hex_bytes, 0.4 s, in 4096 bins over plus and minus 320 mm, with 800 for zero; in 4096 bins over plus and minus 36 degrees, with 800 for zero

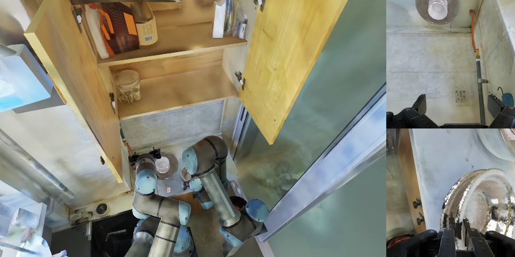R 1 1386 652, -6 88 48, -11 -48 87, 13. L -241 831 555, -25 54 80, -95 0 -30, 88. Camera 1470, 0 76 65, 100 0 0

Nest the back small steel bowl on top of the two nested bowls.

7FE812807800800800B28800800800800800800000
